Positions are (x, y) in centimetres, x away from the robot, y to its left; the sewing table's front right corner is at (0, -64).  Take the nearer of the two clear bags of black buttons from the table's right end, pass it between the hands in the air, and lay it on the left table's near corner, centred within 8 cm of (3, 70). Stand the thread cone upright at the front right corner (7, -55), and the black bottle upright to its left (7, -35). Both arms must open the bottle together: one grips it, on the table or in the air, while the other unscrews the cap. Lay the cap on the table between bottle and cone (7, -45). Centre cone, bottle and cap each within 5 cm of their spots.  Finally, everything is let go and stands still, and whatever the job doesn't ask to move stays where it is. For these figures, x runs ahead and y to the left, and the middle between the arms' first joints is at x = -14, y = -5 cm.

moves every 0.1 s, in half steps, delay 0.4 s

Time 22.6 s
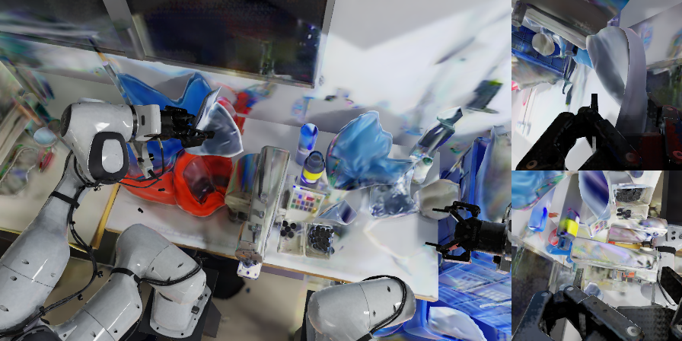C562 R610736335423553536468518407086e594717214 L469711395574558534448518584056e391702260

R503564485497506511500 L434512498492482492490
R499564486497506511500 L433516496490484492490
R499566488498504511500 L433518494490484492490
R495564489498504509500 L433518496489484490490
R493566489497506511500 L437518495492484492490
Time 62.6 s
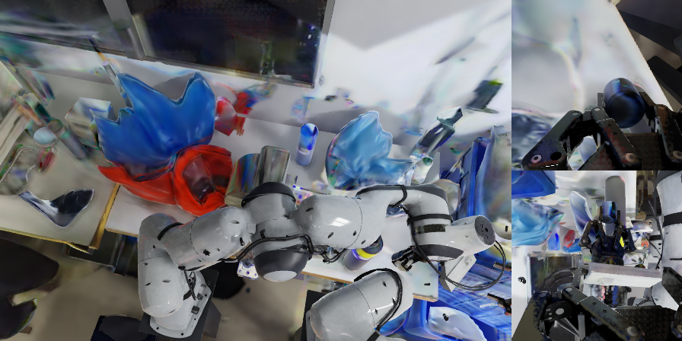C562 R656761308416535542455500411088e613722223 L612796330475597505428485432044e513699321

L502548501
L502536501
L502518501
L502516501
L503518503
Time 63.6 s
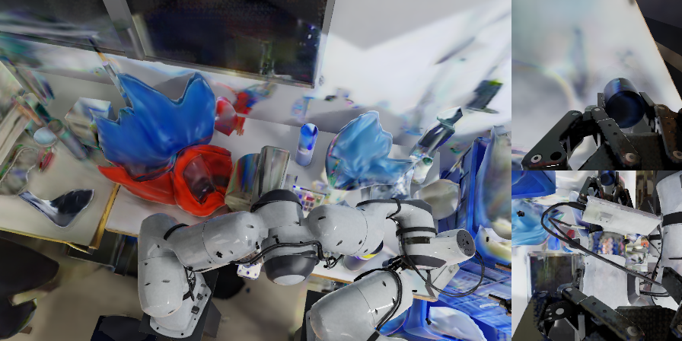C562 R657761308416535542455500411088e613722224 L612820331475597505429485432044e517709322

L502516501
L502512501
L503506503
L503506503
L503506503
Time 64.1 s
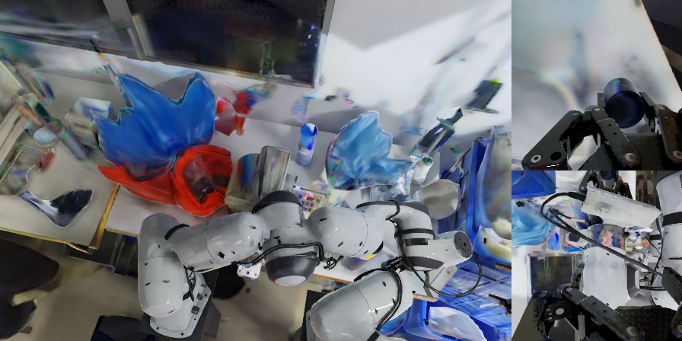C562 R657761308416535542455500411088e613722224 L612822331475597505429485432044e518711322

L502506501
L502506501
L503506503
L503506503
L502506501
L502506501500500500519
L503506503500500500519
L503506503500500500519
L502504501500500500513
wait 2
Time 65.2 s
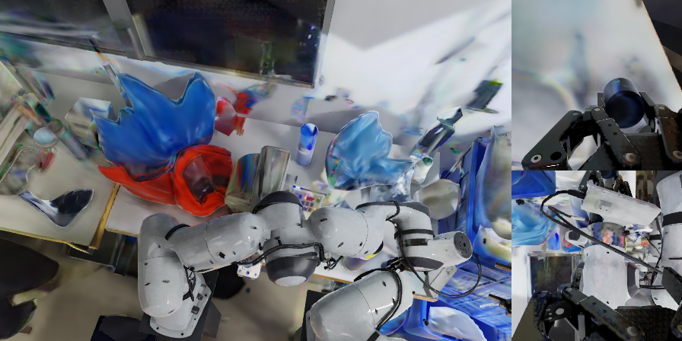C562 R657761308416535542455500411088e613722224 L612823331475597505429485432047e518711322

hold
hold
hold
hold
hold
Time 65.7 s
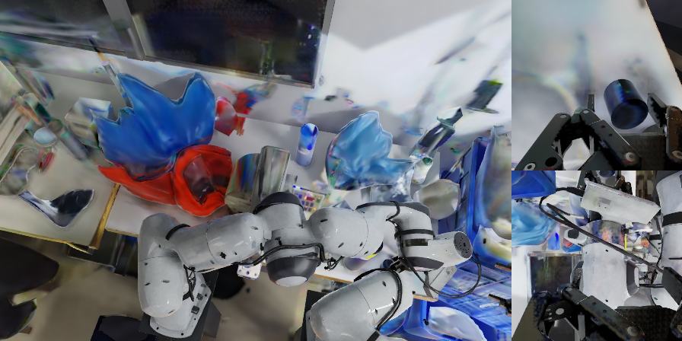C562 R657761308416535542455500411088e613722224 L612824331475597505429485432063e519712322

hold
L504480499
L510462498
L517426496
L521408495
L517392494500500498500
L511390495499500494500
L500390500498498490500
L490390502497498486500
L484392504497498486500
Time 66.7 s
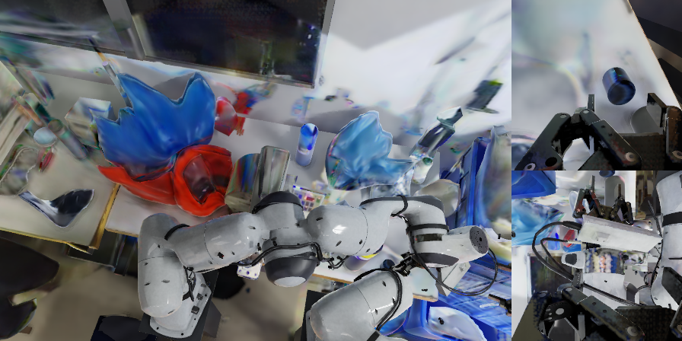C562 R657761308416535542455500411088e613722224 L616808330475597505428485432063e517708321

L484392502496500484500
L486392501496500484500
L488392501496500484500
L488400503495500487500
L490410500495498489500
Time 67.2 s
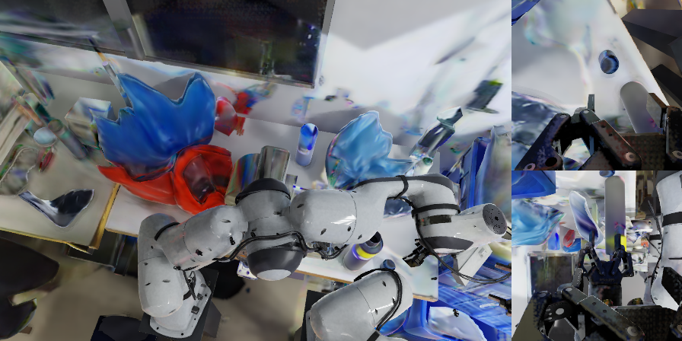C562 R657761308416535542455500411088e613722224 L616777331486599503428492431063e508691321

L490436502496498493500
L492454500499500494500
L497484497
hold
L501504498
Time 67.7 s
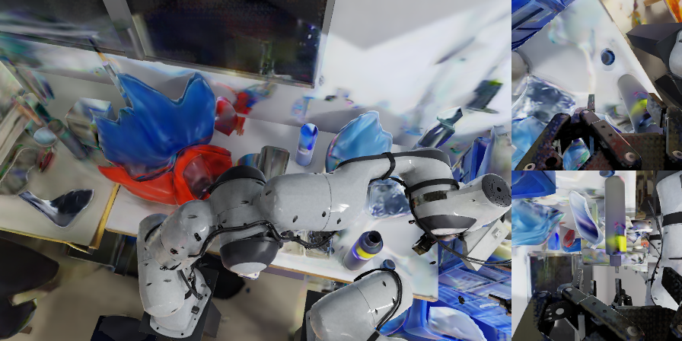C562 R657761308416535542455500411088e613722224 L614750332498600501428499431063e496678321

hold
hold
hold
hold
L483494508
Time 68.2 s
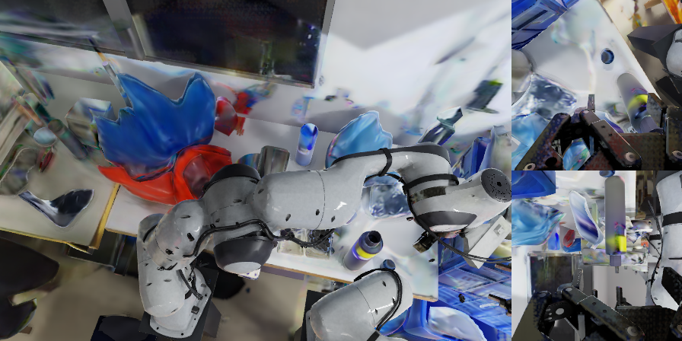C562 R657761308416535542455500411088e613722224 L613746332500600500428500431063e493675321

L467486516500498502500
R494496516495504497500 L447476527
R489490531490508492500 L441474527502498501500
R477484551487514487494 L437476528503496503500
R475482558484518483494 L441478527
R471482560482520484492 L441478529503498503500
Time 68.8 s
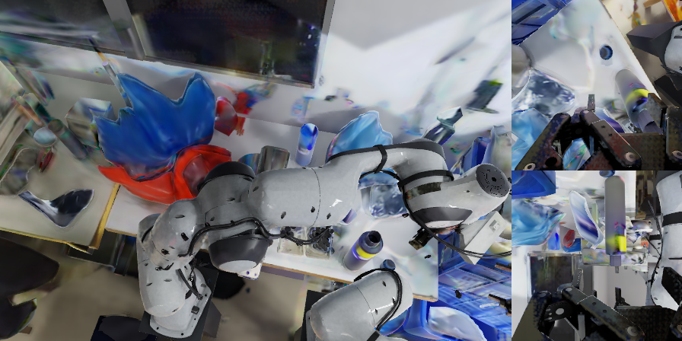C562 R657761308417535543454500411088e612721223 L609744334499600500428500430063e490673321

R471482560482518484500 L439478527
R476482561482518484494 L438476525503498503500
R478484561482518484500 L437478528505496503500
R480486560484518483494 L437480528505498503500
R480488560484518483500 L436482524503498503500
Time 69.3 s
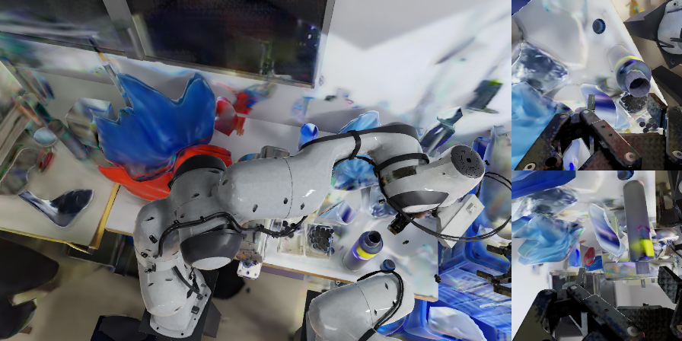C562 R651757322428551547442494419080e604711221 L594737342497600502430500428063e477665320

R485490563484516485494 L434484524503496503500
R487492565484516485500e496468517 L434486524503496505500
R491494566484516485495e503468522 L433488522503498505500
R492494568486514485500 L433488522503498505500
R496498567487514487500 L431490523505498503500
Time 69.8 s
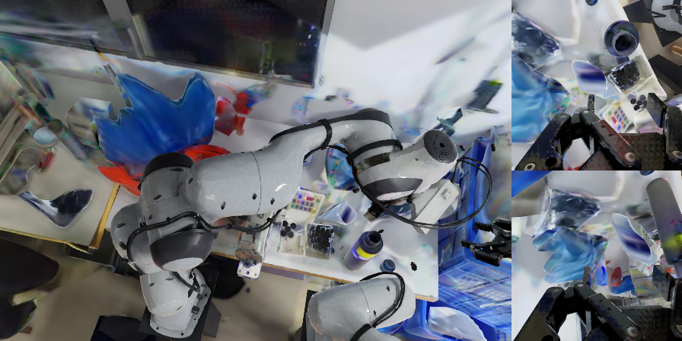C562 R646753338444568548429491430071e597700223 L578732349494600505433500426063e464660318

R498498568487514489500 L431492521503498503500
R501502570487512489500 L431494519503496503500
R502502569489510488500 L432494518503496505500
R506504568489510490500 L432496517505498505506
R508506568492510492500 L430498517505498505506
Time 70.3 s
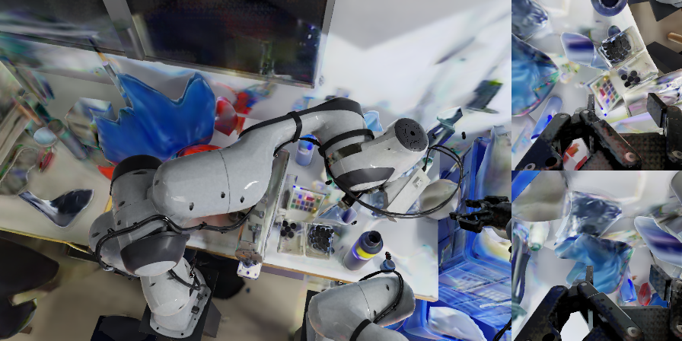C562 R643752356460580544419491442066e598690231 L560728355490599507435499424063e452657315

R512508567492510492500 L428498517503496505506
R513510569492510492500 L430498517503496505500
R515512568492508494500 L432496517503496505500
R515512570494506493500 L430498517503496505500
R515512570494506493500 L431498519503498505500
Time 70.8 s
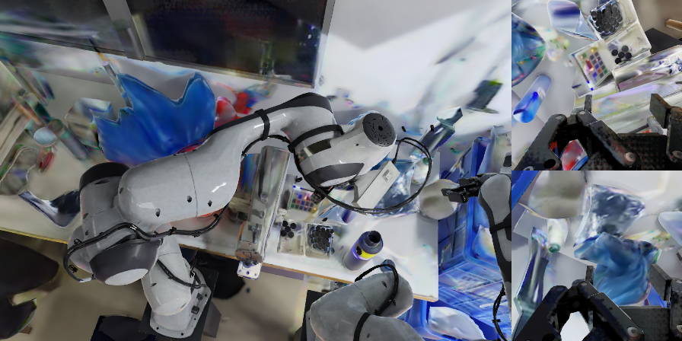C562 R644754374471587539413494451066e602679246 L543727360486598510437499422069e439657311

R513512569492508494500 L431498519505498505500
R513516569493508496500 L430498515505496505500
R515520568495508495500 L430498515503496505500
R516530564495506495500 L430496517503498505505
R514536558495506495500 L432498518503498505505
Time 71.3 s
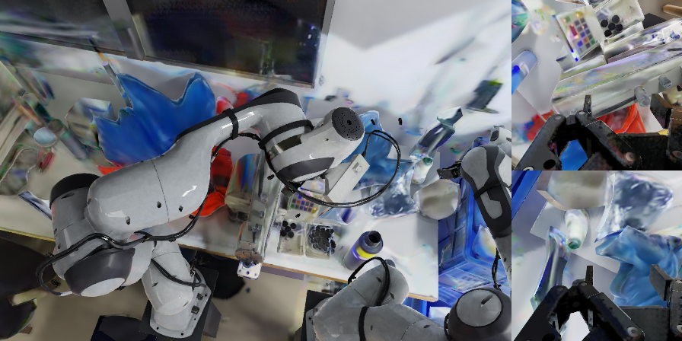C562 R647758389479591535410496457066e605672263 L526726364481598512440498420070e430658307

R513544552495506495500 L430498517503496503505
R512550549497504495500 L430498517503496503500
R511558538 L430496517503498505500
R510560535500502500500 L432498517505498505500
R510566524 L432498517505496505500
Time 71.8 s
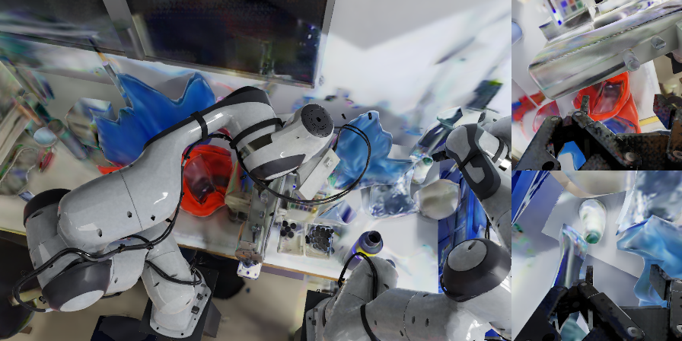C562 R650766407487594530407498464066e608670284 L507726369476596514443498418075e418661300

R507566521 L428498517503496505500
R504556516 L430496517503496505505
R503544514 L432498518503498505505
R502522510 L430498517503498505500
R500506508 L428498516503496505500
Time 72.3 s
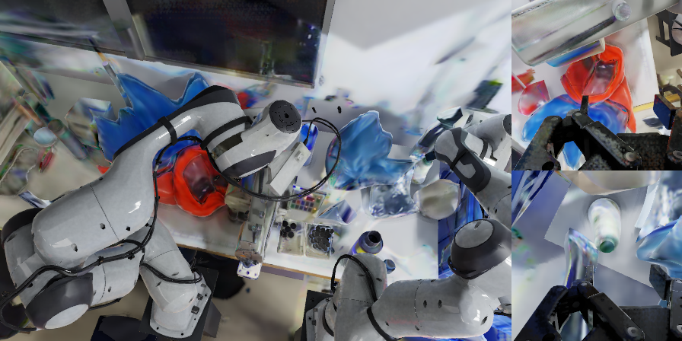C562 R652782414489595529406499465066e616675294 L489725373472594517446499416075e410666293

R499498504 L430496517503496505500
R497498503 L432498517503498505500
R497500503 L432498517503498505500
R497500503 L430498517503496505500
L430496517503496505505
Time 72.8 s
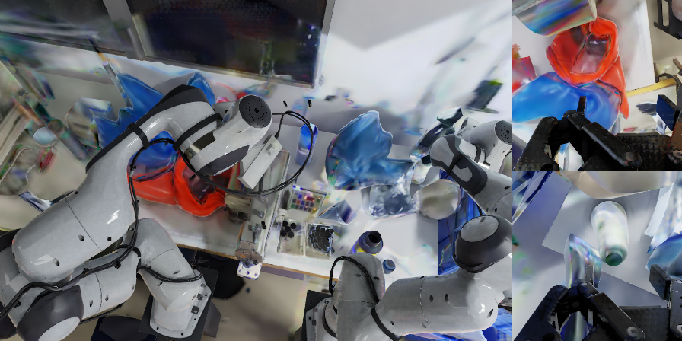C562 R653790416489595529406500465066e620679297 L471724378467593518449499414081e404671286

L436498516503498505505
L459500508
L466500506502498501500
L465498510
L462498511503498503500
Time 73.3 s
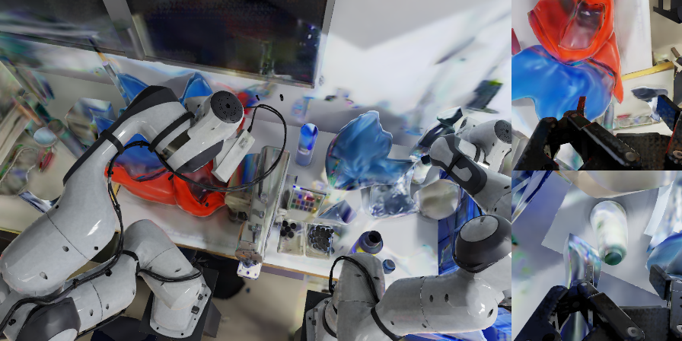C562 R653790416489595529406500465066e620679297 L453723382462590520452499412084e401676280

L471498507
L484500504
L484500504
L484500504
L483500504500498502500
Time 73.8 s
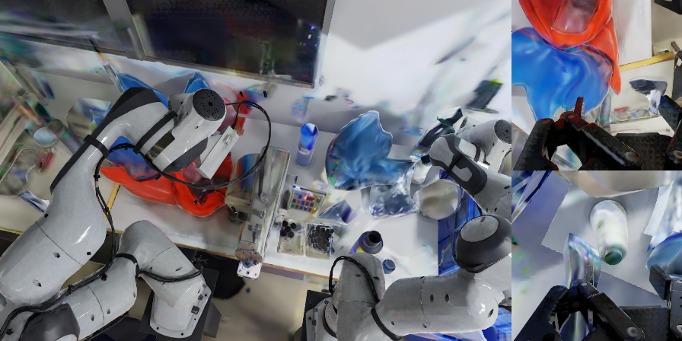C562 R653790416489595529406500465066e620679297 L445723384460590520454499411086e400679276

L484500504
L485500506
L485500506
L491498504
L496498501
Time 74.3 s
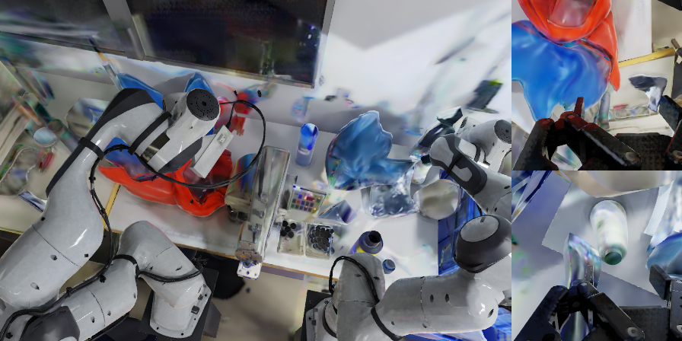C562 R653790416489595529406499465066e620679297 L441723385459589521454500411086e399680274

hold
hold
hold
R502506501498500499495
R502512501498500499495
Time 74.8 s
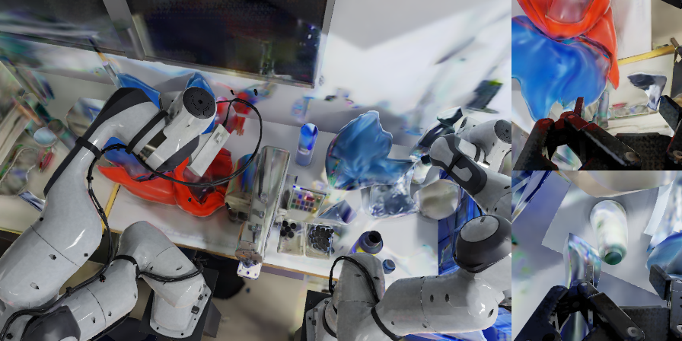C562 R653790416489595529406499465066e620680297 L438723386459589520454499411086e399680274

R503516503
R503516503
R505510503
R503510503
R502512501
R502516501
R503516503
